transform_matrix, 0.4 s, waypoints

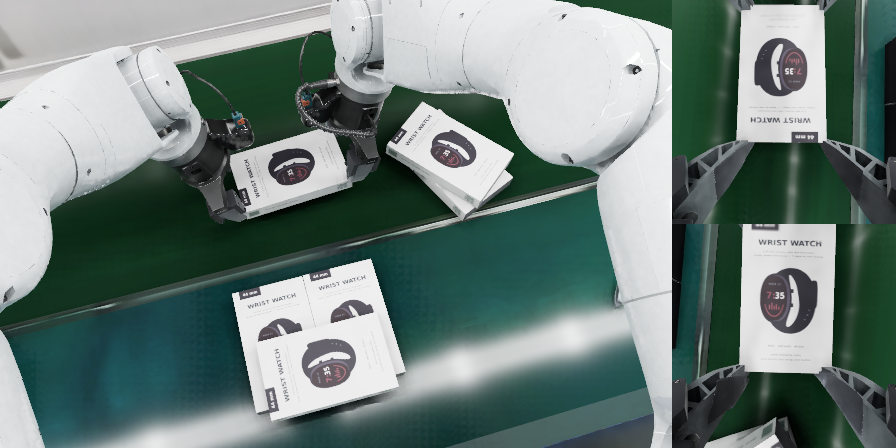R 536 -107 42, -1 19 -98, 100 6 0, 79. L 521 63 39, 1 -28 -96, -100 -6 1, 78. Camera 96 28 787, 40 -11 -91, -27 -96 0
right matrix: -0.061 0.998 -0.012 0.536 0.981 0.063 0.186 -0.107 0.187 0.000 -0.982 0.042; gripper: 0.079
left matrix: 0.063 -0.998 0.013 0.521 -0.959 -0.064 -0.277 0.063 0.278 0.005 -0.961 0.039; gripper: 0.078

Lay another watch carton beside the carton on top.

right matrix: -0.063 0.998 -0.012 0.517 0.975 0.064 0.212 -0.093 0.212 0.002 -0.977 0.051
left matrix: 0.055 -0.998 0.012 0.505 -0.951 -0.056 -0.303 0.053 0.303 0.005 -0.953 0.048; gripper: 0.079
